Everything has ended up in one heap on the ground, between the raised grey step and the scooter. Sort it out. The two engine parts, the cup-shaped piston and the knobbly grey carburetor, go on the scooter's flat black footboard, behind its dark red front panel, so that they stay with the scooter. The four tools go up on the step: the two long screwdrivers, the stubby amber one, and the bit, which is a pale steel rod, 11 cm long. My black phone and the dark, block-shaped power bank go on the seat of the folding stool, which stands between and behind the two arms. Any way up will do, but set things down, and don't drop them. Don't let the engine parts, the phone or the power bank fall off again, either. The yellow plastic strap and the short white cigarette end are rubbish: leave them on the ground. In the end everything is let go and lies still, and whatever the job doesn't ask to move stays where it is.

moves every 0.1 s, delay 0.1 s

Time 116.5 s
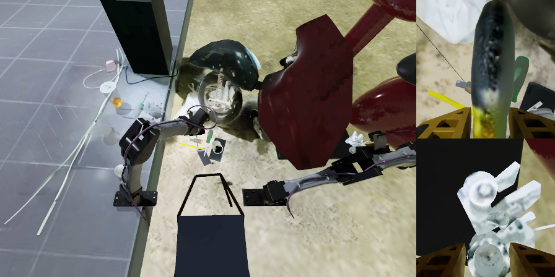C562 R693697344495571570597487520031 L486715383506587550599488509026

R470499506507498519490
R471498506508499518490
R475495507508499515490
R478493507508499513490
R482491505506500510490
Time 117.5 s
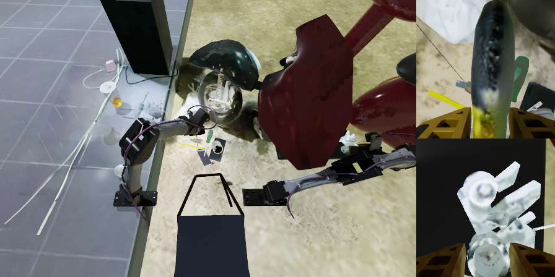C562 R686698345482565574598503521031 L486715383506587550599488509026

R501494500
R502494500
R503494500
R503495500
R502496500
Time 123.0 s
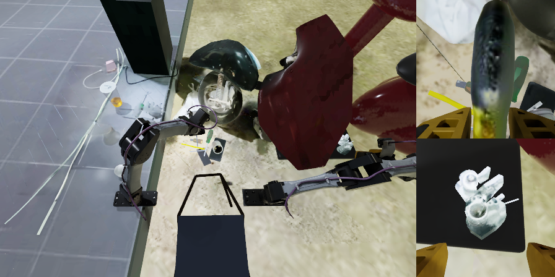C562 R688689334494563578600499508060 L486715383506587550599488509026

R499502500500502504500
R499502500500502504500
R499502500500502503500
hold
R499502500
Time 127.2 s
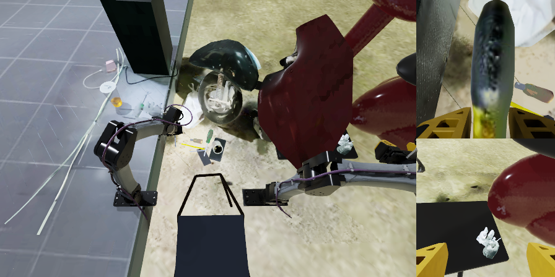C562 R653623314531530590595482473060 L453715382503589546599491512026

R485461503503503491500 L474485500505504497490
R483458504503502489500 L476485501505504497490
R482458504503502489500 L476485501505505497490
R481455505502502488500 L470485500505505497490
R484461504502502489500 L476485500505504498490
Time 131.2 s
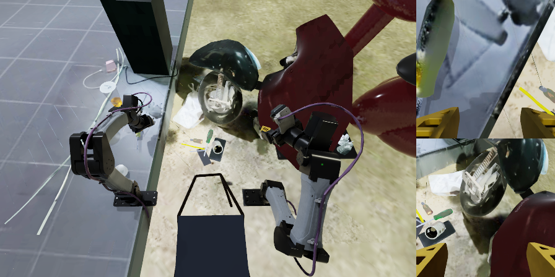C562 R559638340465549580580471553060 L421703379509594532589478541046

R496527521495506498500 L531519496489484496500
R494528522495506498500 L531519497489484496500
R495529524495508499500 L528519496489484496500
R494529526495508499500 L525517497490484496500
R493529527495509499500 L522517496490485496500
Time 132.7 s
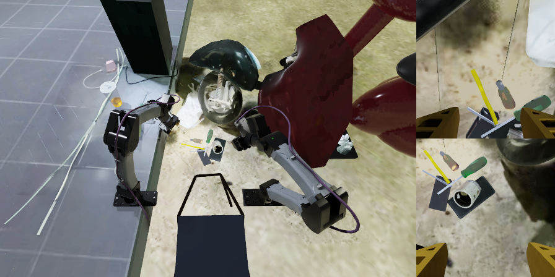C562 R539687349474584548584495554060 L453721386516598513557480580046

R482533524497512498507 L529517488485487494500
R482534523498513498500 L529517488485488494500
R482535522498513498500 L529518487485488494500
R481536522498513498500 L528519485484487494500
R481537521498513498500 L528519485484487494500
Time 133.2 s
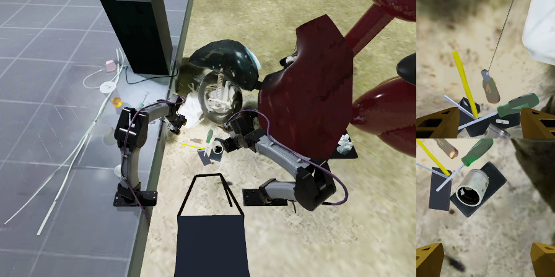C562 R532702352482590539589499546066 L463727388522597507543484589046

R481537521499514498508 L529521485484487494500
R481536521500514499508 L530523485484487494500
R481533522501513499500 L529523484484488494500
R485522522503511500500 L522518484486490495500
R485517522504510500500 L517517484488492496500
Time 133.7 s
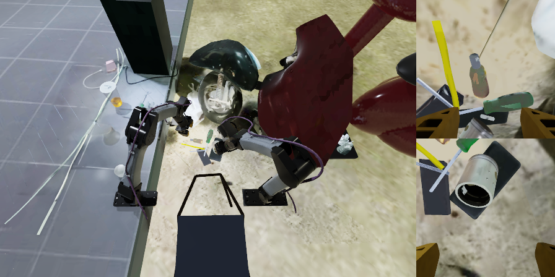C562 R526718352488595530593500536074 L473734388528596501531490595046

R485512523506509500500 L514516485490494497500
R485513522505508500500 L513517487491496497500
R487512521505507499500 L513517488492497498500
R489509521505506499500 L512515489493498498500
R489507520506505499500 L511513490494498497500
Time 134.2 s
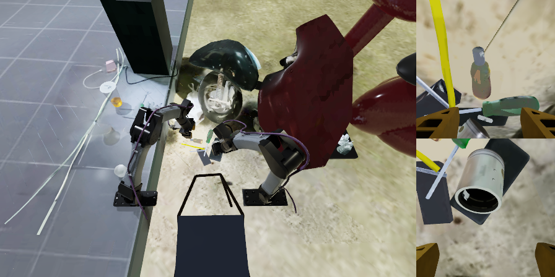C562 R523725353490596528596502528074 L476739387529596497524496597046

R490506519506504499500 L510511490495498497500
R491507518506504498500 L510511490495498497500
R492507518505504498500 L510512490495499498500
R492507518505504498500 L509513489494499498500
R493504517505503498500 L508511489495500498500
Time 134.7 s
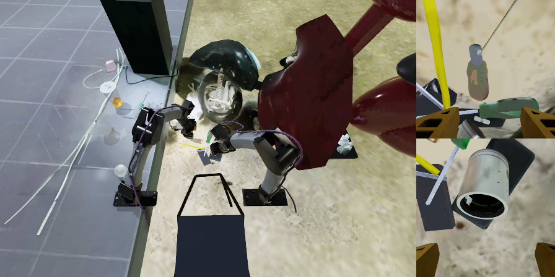C562 R521728354491596527597502525074 L478741387531595497522496597046

R494502517506503498500 L506508489495500498500
R494500516506502498500 L506506490495500498500
R495500516506502498500 L505506489495500498500
R496500516506501498500 L505506489495500499500
R496500516506501498500 L504506488495500499500
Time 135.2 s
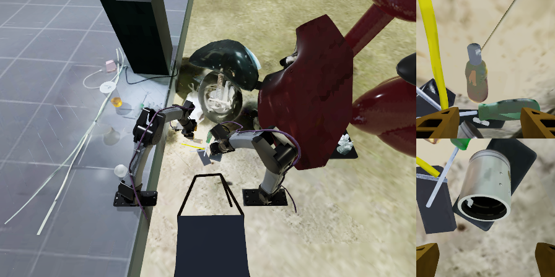C562 R521729355491596528597502523074 L479742387531595497522496597046

R496500514505501498500 L504506489496500499500
R498500509504501498500 L502504491496500499500
R499500505 L500503493
L497503495
L497503496
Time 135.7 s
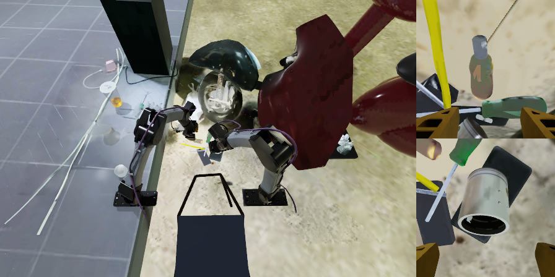C562 R520729358493594533597499523074 L481743385533594494522498598046

L496502496
L496502496
L497502496
L498501497
L498501498
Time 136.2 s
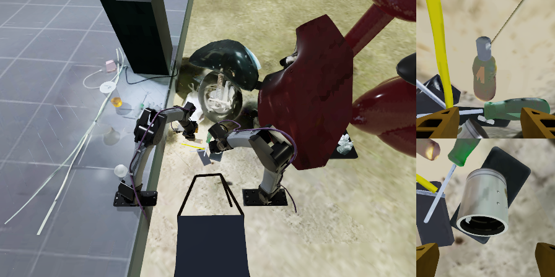C562 R520729358494594533597499522074 L481743385533594493522499598046

L498500499
L499500499
hold
hold
hold
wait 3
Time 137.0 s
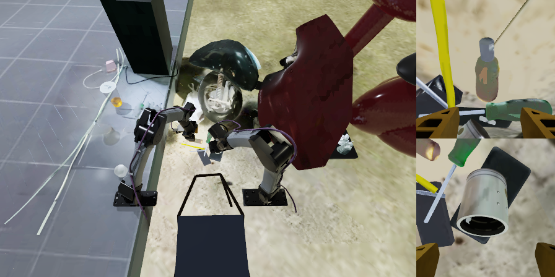C562 R520729358494594533597499522074 L480743384533594492522500598046

hold
L503509499
L506518497
R499511503 L508527496
R498521507 L513532497
R496531511 L514529500504500499500
R494533515 L514524504505500498500
R493527517502499503500 L511516507505499498500
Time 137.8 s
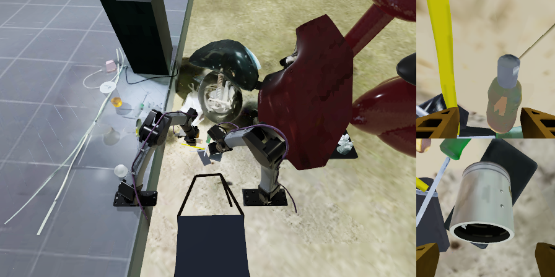C562 R519738359496595530597497522074 L483755380531594489523504597047

R493523519503499504500 L509513508505499498500
R494516516503499504500 L507507509505499498500
R494512513503498503500 L507503510505499498500
R496505509502498502500 L507500509505500499500
R497501507502498502500 L506500509505500499500
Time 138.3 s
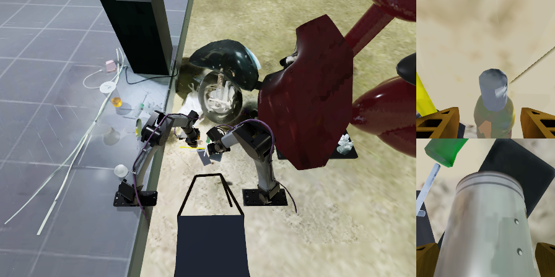C562 R518746363495595532598498521074 L483758380531594489522504597047

R499499505501498502460 L506500509505500499460
R500500503501498501460 L505500509505500499460
R500500502500498501460 L504500508504500499472
R501500503500498501460 L503500507503500499472
R501500503500498501460 L502500506503500500472
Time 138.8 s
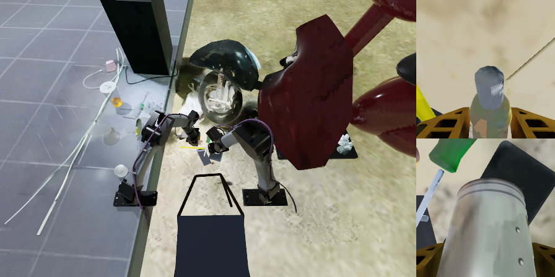C562 R517746363494595532598499522060 L484758380532594490522503597029

R501488502 L502491505
R500475501 L502482505
R501451498502499501490 L497464503
R501428497504498502490 L492446503
R501410496510494505490 L482430502
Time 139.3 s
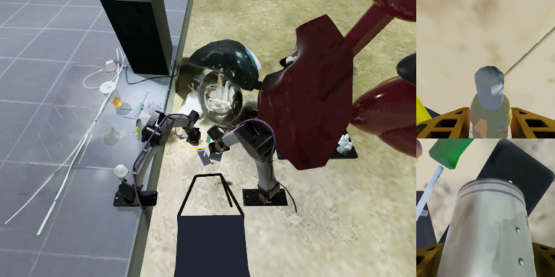C562 R518739363493595532597499524060 L485756381532594492522501597029

R503408491514491507490 L474419501
R509416482515488506490 L465419499
R513426474513487504490 L457427497
R512439474511488502490 L465449491497501501490
R508447478510489502490 L476467487496502502490
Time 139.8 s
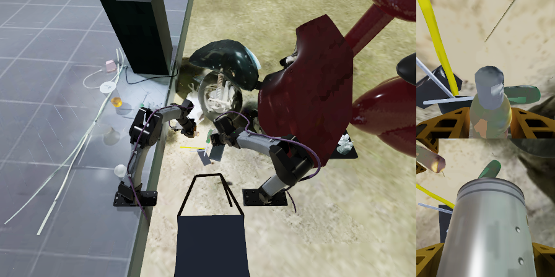C562 R519704362478584550593504535060 L476733385534594497520496598029

R507455480509490502490 L487480485496503502490
R506468482506492501490 L491483486496503501490
R505471484506492502490 L492483488497502501490
R504474486505493502490 L493482489498502501490
R503474487505494503490 L495483491
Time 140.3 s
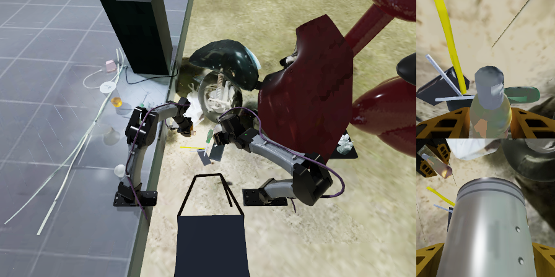C562 R521691358471578555590502544060 L474732383532595493521500598029

R502474488506495503490 L498484495
R500476490506495503490 L499490499
R500477492505496504490 L499498499
R499478493505496504490 L499502499
R499478493505497504490 L500503500
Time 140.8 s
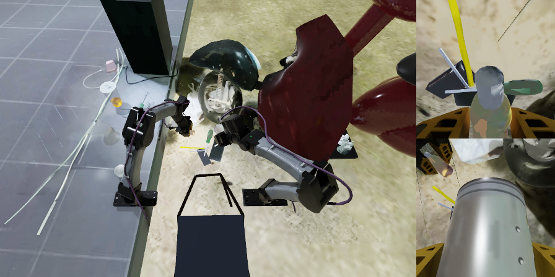C562 R522687356469577556588501548060 L473727382532595493523500597029

R499476494506497504490 L500503501
R499474495506497505490 L500502501
R498476496506497505490 L500502501
R497478497505498505490 L500502501
R497480498505499505490 L500502501
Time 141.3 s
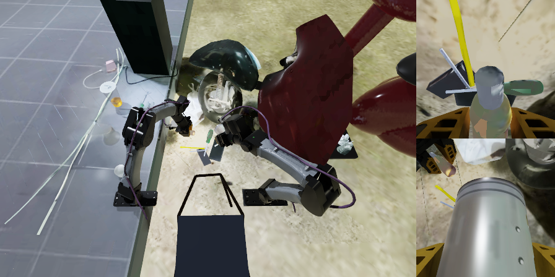C562 R522685355467576556587501550060 L473727381532595493523500597029

R497481498505499504490 L500502501
R497480499505499505490 L500502501
R497480499505499505490 L500502501
R497482499505499504490 L500502501
R497487500503499503490 L500502501
R498493501 L500502501
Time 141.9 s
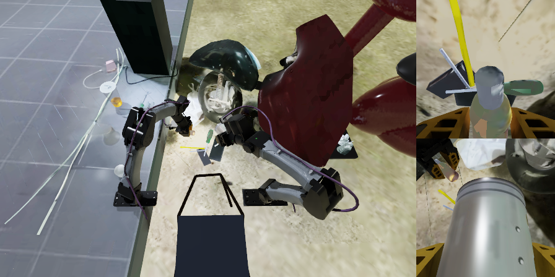C562 R522681354464573559586502550060 L473727381532595493523500597029

R498496502 L500502501
R498498501 L500502501
hold
L500502501
hold
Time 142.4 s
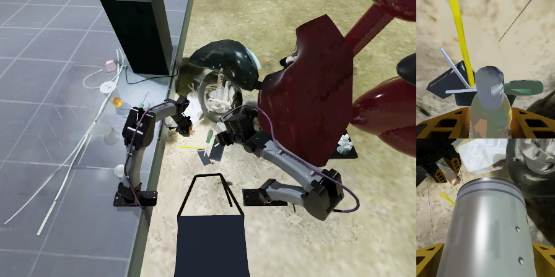C562 R522680355463572559586502551060 L473727382532595493522500597029

hold
hold
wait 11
R509489501505500501490 L489496496
R518476502509500503490 L478492492
R522470502511500504490 L473489489
